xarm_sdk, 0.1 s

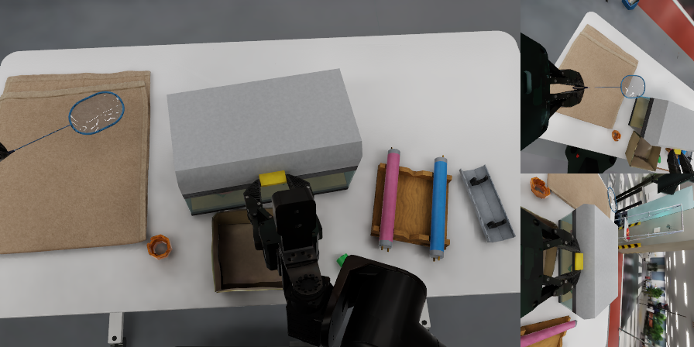R 444 -18 142, 87 13 -47, 14 -99 0, 44. L 505 446 152, 18 -34 -92, -87 -49 1, 5. Camera 152 5 824, 41 0 -91, -2 -100 -1
right.set_servo_cartesian([444.4, -17.6, 141.5, -179.9, -61.9, 8.2])
right.set_gripper_position(395)
left.set_servo_cartesian([505.2, 445.8, 151.6, 179.7, -22.5, -60.6])
left.set_gripper_position(48)

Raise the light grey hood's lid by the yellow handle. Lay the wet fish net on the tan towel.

right.set_servo_cartesian([444.4, -17.6, 141.5, -180.0, -61.9, 8.2])
right.set_gripper_position(334)
left.set_servo_cartesian([505.0, 455.0, 117.8, 179.4, -22.3, -60.5])
left.set_gripper_position(0)
